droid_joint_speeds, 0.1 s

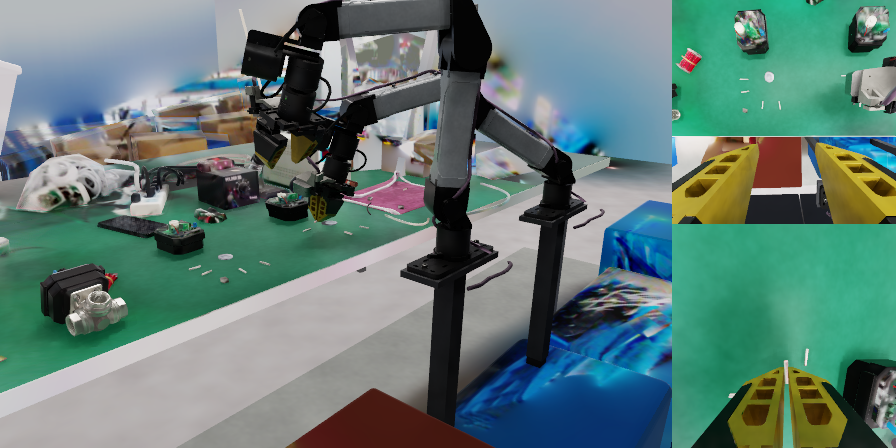R joints 55 149 135 -56 -2 -43, 330 246 41, 16 30 -94, 97 10 20, 3. L joints 50 87 81 -72 16 47, 233 434 209, 36 -1 -93, 1 -100 2, 57. Camera -520 1098 407, 65 -69 -30, -73 -68 0

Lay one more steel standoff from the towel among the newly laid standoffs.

[0.00, 0.01, 0.00, 0.00, 0.01, 0.00, 1.00, 0.00, 0.00, 0.00, 0.00, 0.00, 0.00, 0.40]
